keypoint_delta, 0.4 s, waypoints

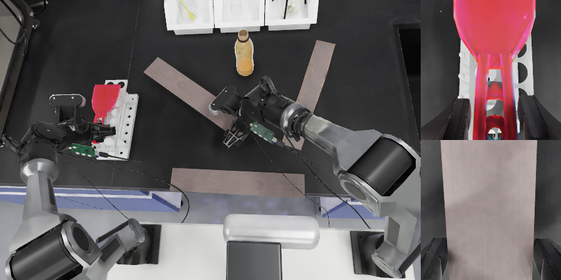R -25 778 324, -22 96 15, 62 2 79, 64. L -398 698 311, 3 87 50, 100 0 -5, 35. Camera 834, -13 93 35, 99 14 0

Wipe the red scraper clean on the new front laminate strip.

R434472534513494556468490488 L498495502456494512525493507
